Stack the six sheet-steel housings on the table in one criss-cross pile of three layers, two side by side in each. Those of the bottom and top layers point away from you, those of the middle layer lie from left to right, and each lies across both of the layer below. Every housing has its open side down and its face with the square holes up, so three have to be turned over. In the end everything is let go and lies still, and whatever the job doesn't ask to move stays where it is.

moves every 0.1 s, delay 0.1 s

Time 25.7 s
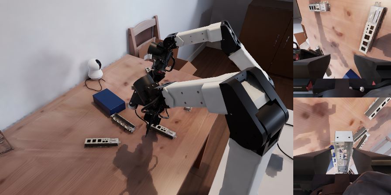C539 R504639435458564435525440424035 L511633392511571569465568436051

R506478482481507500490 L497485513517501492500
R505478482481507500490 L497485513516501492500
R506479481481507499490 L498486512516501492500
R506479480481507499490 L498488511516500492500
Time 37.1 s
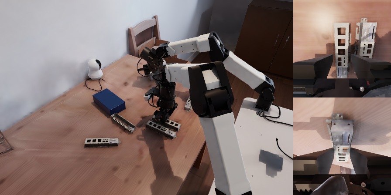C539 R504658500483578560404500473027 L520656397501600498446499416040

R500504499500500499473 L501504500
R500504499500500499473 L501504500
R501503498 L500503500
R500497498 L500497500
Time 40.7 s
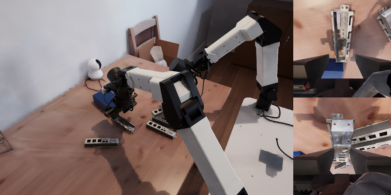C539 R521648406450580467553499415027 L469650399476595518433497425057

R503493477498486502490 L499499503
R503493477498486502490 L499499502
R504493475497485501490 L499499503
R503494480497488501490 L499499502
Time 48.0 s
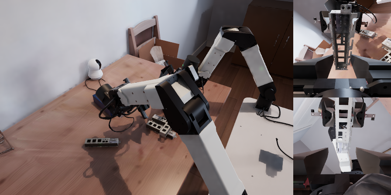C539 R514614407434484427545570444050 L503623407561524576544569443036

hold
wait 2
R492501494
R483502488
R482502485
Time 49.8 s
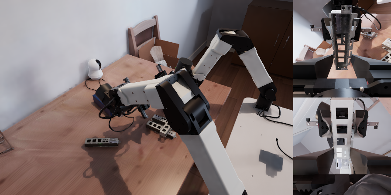C539 R506616401433485427546569444028 L504623407561524576544570443043

hold
hold
hold
hold
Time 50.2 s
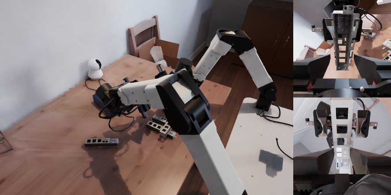C539 R506615401434484427545569444028 L504622407561524576544570443051

R502500502 L497501498
R504500503 L494501496
R507500505501500498490 L490503492499500501500
R509500507502500497490 L487506489497500501500
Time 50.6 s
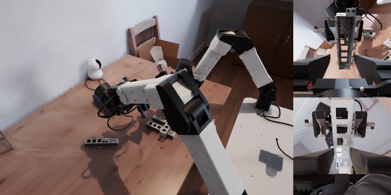C539 R507616402433484427546569444028 L502622407561524576543570443051

R507504504505501492490 L483509486493500506500
R504509500507503486490 L482514484489500510500
R501514496508504482490 L482518483486500512500
R500518494509504481490 L482521482484500512500
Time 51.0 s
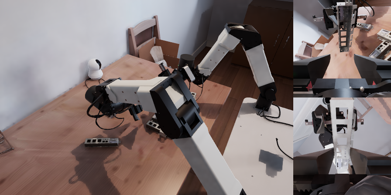C539 R509617403430497428552566446028 L495623402557535574537569438051

R500520494510504480490 L481521482484500513500
R500519494510504481490 L481521481484500513500
R500518494510504481490 L481521481484500513500
R501518494509504481490 L480521481484500513500
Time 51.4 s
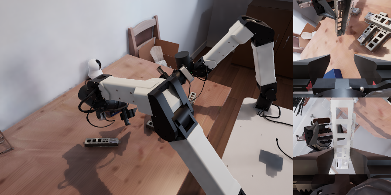C539 R509624400429523434565558450028 L488628396549557566526563426051

R502517494509504481490 L479521481484500513500
R502516494509504481490 L479521481483500513500
R502515494509504481490 L479521480483500513500
R503515494509504481490 L480520480484500513500
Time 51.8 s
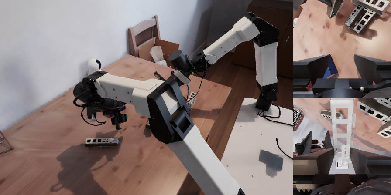C539 R508630398434547442575546452028 L480634390537576554516552416051

R503516494509504480490 L479520480484499513500
R504518494509503480490 L478520480484499513500
R504517494509504480490 L477519480484499513500
R504517494508504480490 L477519480484500513500
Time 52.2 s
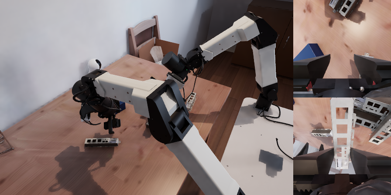C539 R508636396445569453582533453028 L473639383523589539510537408051

R504516494508504480490 L477518481484500514500
R505515495508504480490 L478518482485500513500
R506510497505503486490 L485513488489500509500
R506508497504503488490 L488513489490500508500
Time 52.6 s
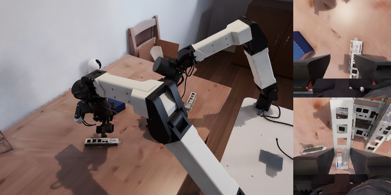C539 R509642394461585464585519451028 L465643377509597523505523403051

R503507496504503489490 L488512489490500508500
R503507495503502489490 L488512489490500508500
R504506496502501491490 L490509491492500506500
R504504498503502491490 L492509492492500506500
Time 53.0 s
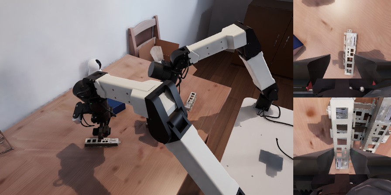C539 R509644393471591471586511449028 L461646374500599514504514401051

R503503498503502491490 L493509493492500506500
R504504497503502490490 L493509493491500507500
R505505497503502489490 L493508493491499507500
R505503498502501492490 L495506494493499505500
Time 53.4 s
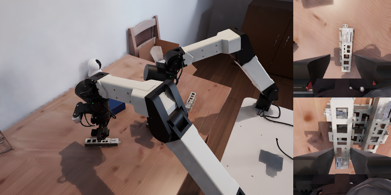C539 R509646393480595476585505447028 L459648372492600506502506400051

R506502498502501493490 L495505494494499505500
R504502498502501492490 L495506494493499505500
R504502498501501494490 L496504495494499504500
R506502499500500496490 L497502497497499502500
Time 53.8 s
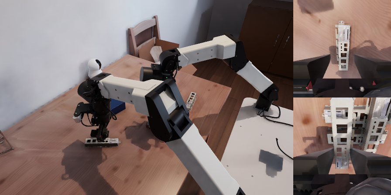C539 R509647393487597480584500446028 L458649371487599500502500400051

R503499499 L498503497
R502499498 L498503497
R502499499 L498503497
R502499498 L498503497
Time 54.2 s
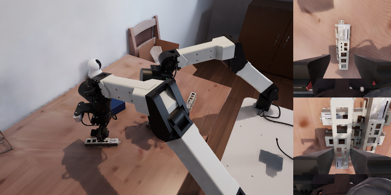C539 R510647393489597480584499446028 L458649371486599500502500400051

R502499498 L498502497
R501499498 L499502498
R501499499
hold
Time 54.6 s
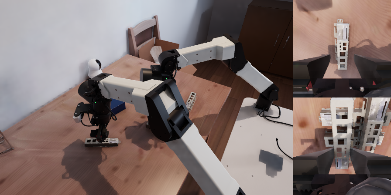C539 R510647392489597480584498446028 L457649370486599498503499400051

hold
hold
hold
R499506499 L500509500
R499513499 L500518500
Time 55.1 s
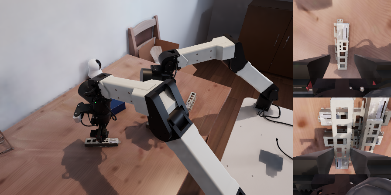C539 R511647392490597480584498446028 L457650370486599498503499400051

R499515500 L500519500
R499513500 L499516501
R498508500 L499511501
R498504500 L499508501
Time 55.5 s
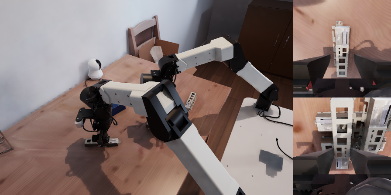C539 R511653392490597480584497446028 L457656370486599498503498400051

R498501500500501500514 L500504500500500501460
R499501500500501500513 L500502500500500501460
R500501500500501500511 L500500500500500500463
R501503500 L500499501500500500473
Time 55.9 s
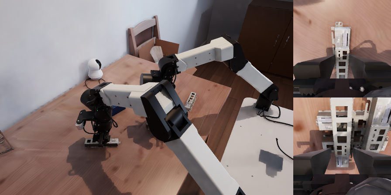C539 R510653392489597479584498446039 L457658370486599498503498400028

L500499501500500500473
L500499501500500500473
L500500500
R500494500 L501494500
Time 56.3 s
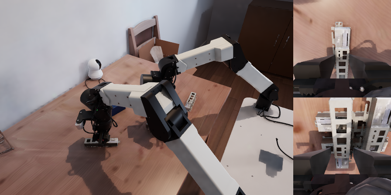C539 R511653392489597479584498445040 L457658370486599498503498400028

R500488500 L501488500
R502481502 L502479501500501500490
R505478503 L503474501
R512481510501499498513 L513475503500505500490
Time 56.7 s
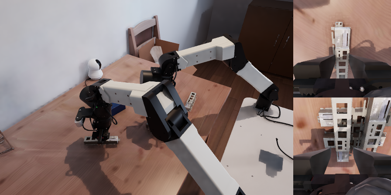C539 R510648392489597479584498445040 L457654370486599497503498400028

R518485517501498498513 L522478506500508501490
R523493524502497498507 L530485509500510501490
R525498527502497499500 L533490511501510501490
R524500527501497500500 L533491511501510501490
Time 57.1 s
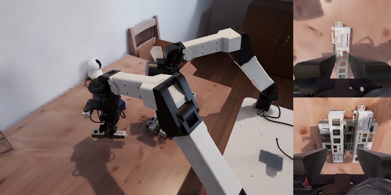C539 R518643398492598480585496447052 L467648372487599498494497400028

R523500526501497501500 L532491512502510501490
R523501526501497501500 L533491512502510501490
R524501525502497501500 L533491512502510501490
R525503526502497500500 L534491512502510501490
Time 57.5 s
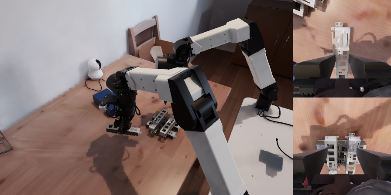C539 R528643408493598481586497449052 L480646376486599499481497402028

R525504527502497500500 L534491512502510501490
R525505528502497500500 L534491511501510501490
R525506527502497500500 L533491511501510501490
R525507527502497500500 L533491511501510501490
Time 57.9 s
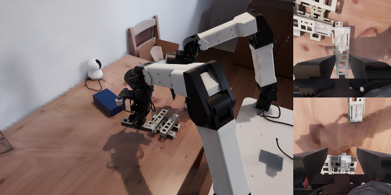C539 R539644418494598482587497451052 L493644380486599502469497405028

R524508526502497500500 L532491510501509501490
R515505518502497500500 L520493506501506500490
R513505515502497500500 L516494505501505500490
R514506515501497500500 L517494504501505500490
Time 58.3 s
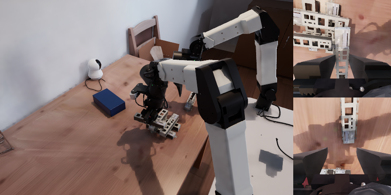C539 R546647426494598483588497453052 L504642383486599503459497409028

R515506516 L519494505502506500490
R510503511 L514494504502504500490
R508503508502498500500 L510495503501504500490
R507504508 L509495504501504500490
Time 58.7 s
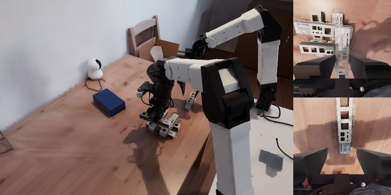C539 R551648430494598483589497454052 L509641385487599504454497411028

R508504508 L509495503501505500490
R507503507 L508495502501504500490
R506503507 L508495502501504500490
R504502505 L506496501501503500490
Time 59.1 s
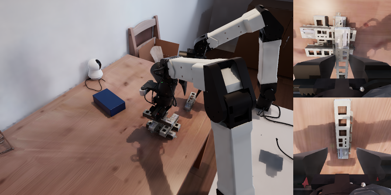C539 R553650432494599484589498455052 L512641386487599505450497413028

R505502505501498499500 L505496501501503500490
R506503506 L506495501501504500490
R506503505 L505495501501503500490
R503501503 L503496501
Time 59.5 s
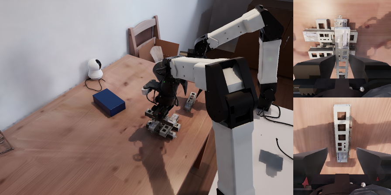C539 R554651434495599484590498456052 L514641386487599505447497415028

R502500502 L501496500
R502500502 L501496500
R502500502 L501497500
R502500502 L501496500
R502500501 L501497500
hold
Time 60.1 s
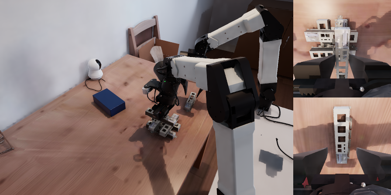C539 R555651434495599485590498456052 L514640386486599506447498416028

hold
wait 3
R500509500 L501508500
R500517500 L501516499
R499519501 L500517501
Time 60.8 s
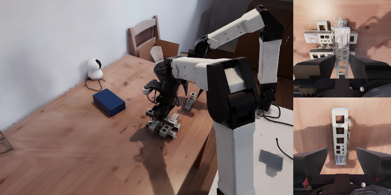C539 R556653434496599485590497456052 L515641386487599505446498416028

R497516501 L499514503
R497511501 L499510503
R498508500 L499508502
R498505500500500501460 L499506501500501500514
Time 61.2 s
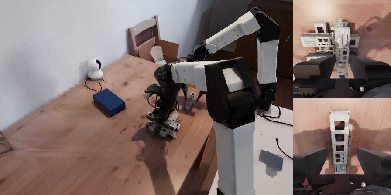C539 R556658434496599485590497456052 L515645386487599506446498416028

R498502500500500501460 L499505501500501500514
R499501500500500500461 L499504501500500500511
R499501500500500500473 L499503501
R499501500500500500473 L499503500
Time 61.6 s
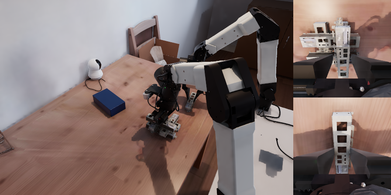C539 R555659434495599485590498456027 L515646386487599507445498416040

R499501500500500500473 L499503500
L499503500
R499495500 L500496500
R500489500 L500490500
R500480499500501500490 L499481499
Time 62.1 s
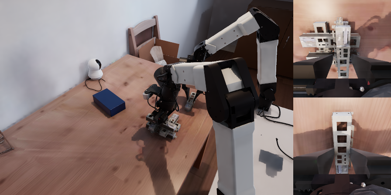C539 R555658435495599485590498456027 L515645386487599507445498416040

R499473498500503500490 L499476498
R495475493500510500490 L494478493500497500500
R493479489500516499490 L490484489500495500500
R490485485500520499490 L485492485500493500500
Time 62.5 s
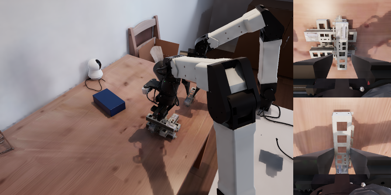C539 R553649433494599486587498450027 L513639385487599506447498415040

R487488484500522500490 L483495485501493500500
R486490484500522500490 L483498484501493500500
R485490484500523500490 L484498484501494500500
R485491484500523500490 L483498485501494501500
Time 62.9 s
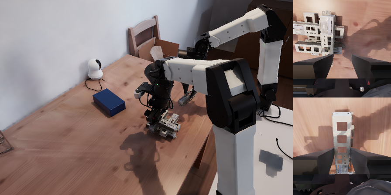C539 R548645427491599488572498430027 L507639379487599504455498411040

R485492484500523500490 L483498485501494501500
R485493485500523500490 L483498485501494501500
R485493485500523500490 L482498485501494501500
R485493485500523500490 L482498485501494501500
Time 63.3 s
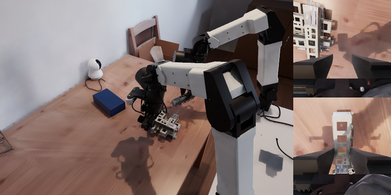C539 R543643421489599492550498414027 L501639373486599503463498407040

R485494484500523500490 L483498485501494500500
R485495485500523501490 L483498485501495500500
R485495485500523501490 L483499484500495501500
R484495485501523501490 L484499485500495501500
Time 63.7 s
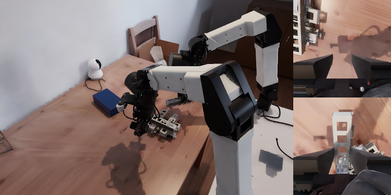C539 R537641414487599494525498403027 L494640366486599502471498404040

R484496485501523500490 L483498485501494501500
R485498486501523500490 L485498488501494501500
R485498487501523500490 L489498490501494501500
R485498486501523501490 L493497494500496501500
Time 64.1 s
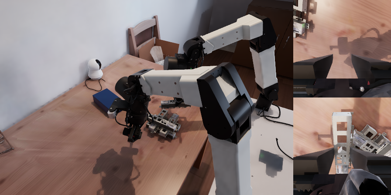C539 R531640408487599499499498400027 L488640361486599501479498402040

R486499487501522501490 L495497496500496501500
R491499493501515501490 L497497498
R492500495502514500490 L498498499
R491499495502514500490 L498497499
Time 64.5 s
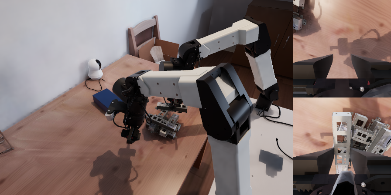C539 R526640403487599502477498403027 L487640360486599501483498402040

R492500493502513501490 L498497499
R495499496502510501490 L499498499
R494499498502510501490
R494500499502512501490
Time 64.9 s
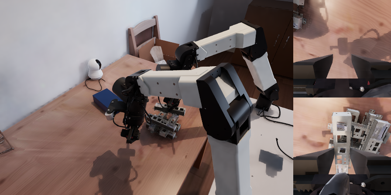C539 R524640400488599504463499407027 L486640360485599501483498401040

R494501498502513501490
R496501498502511501490
R496501499502509501490
R496500500502509500490
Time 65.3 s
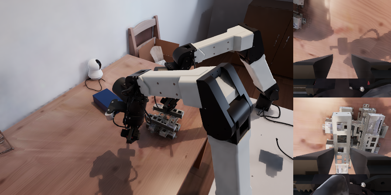C539 R522641398488599506452499412027 L486640360485599500483498401040

R497500501502507500490
R499500502502504501490
R499499503
R498499503
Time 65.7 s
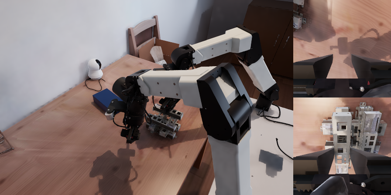C539 R522642397490599506446500416027 L486640360485599501483498401040

R497497503
R497497503
R498497502
R499498501
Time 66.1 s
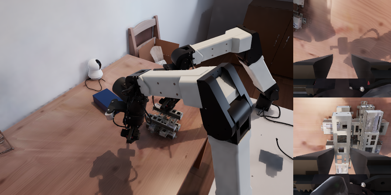C539 R522642398489599508446500416027 L486640360485599501483498401040

hold
hold
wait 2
R500508500
R499515500500499499490
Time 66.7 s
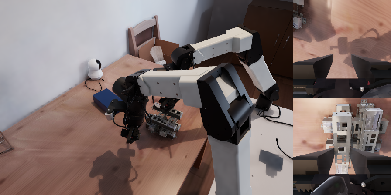C539 R521641398488599508445500416027 L486640360485599501483498401040

R499516500
R499514500
R499510500
R499507500
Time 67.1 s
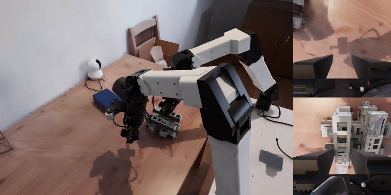C539 R521646398488599508446501416027 L486640360485599501483498401040

R500505500500500500514
R501504501500500500514
R500502500500500500511
hold
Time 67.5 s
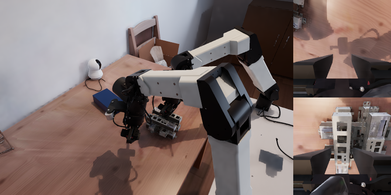C539 R521648398488599508446501416039 L486640360485599501483498401040

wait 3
R500495500
R500489500
R502482501
R505477501
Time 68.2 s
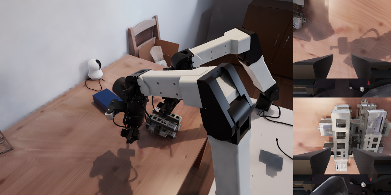C539 R521644398487599508446500416040 L486640360485599501483498401040

R512477503500499499520
R518480504500499499520
R524484505500500498510
R526488505
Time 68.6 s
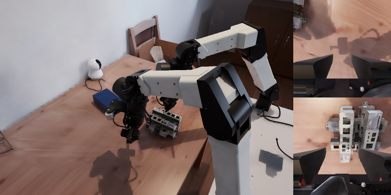C539 R525636399487599508446500416058 L486640360485599501483498401040

R527489504
R525489504
R516492502
R513494502
